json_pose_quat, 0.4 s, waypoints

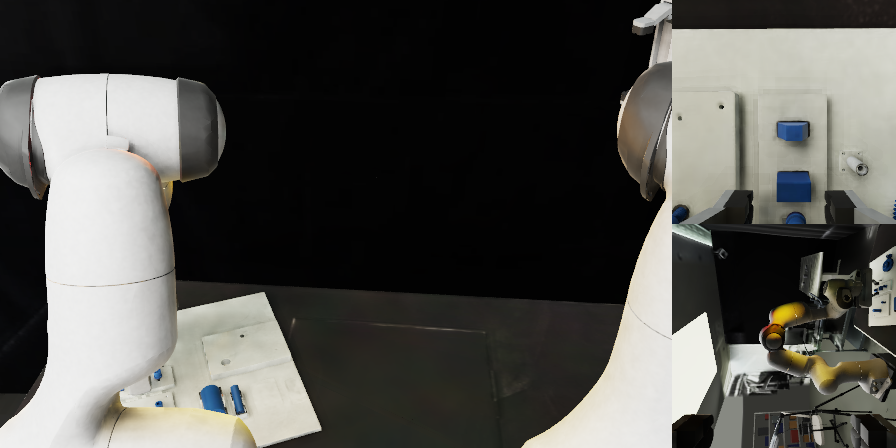R 401 -310 615, -40 91 -11, 4 -10 -99, 78. L 417 406 48, 1 0 -100, 93 37 1, 40. Camera -387 31 880, 84 3 -54, 4 -100 0
{"right": {"position": [0.401, -0.310, 0.615], "rotation": [0.654, -0.727, -0.153, 0.139], "gripper": 0.078}, "left": {"position": [0.417, 0.406, 0.048], "rotation": [0.003, 0.561, 0.828, 0.001], "gripper": 0.040}}

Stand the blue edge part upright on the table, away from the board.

{"left": {"position": [0.420, 0.409, 0.034], "rotation": [0.002, 0.561, 0.828, 0.001], "gripper": 0.041}}
